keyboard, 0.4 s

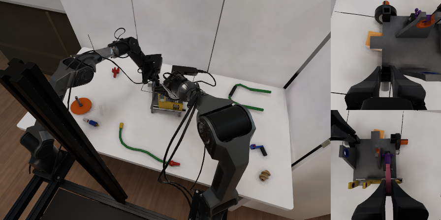R 45 646 528, 8 87 49, 99 0 -16, 10. L -42 717 683, 50 86 -8, -16 0 -99, 18. Camera 799, 0 82 57, 100 0 0

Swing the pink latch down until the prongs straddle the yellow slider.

R> a2 f21 s12 x2 L> x18
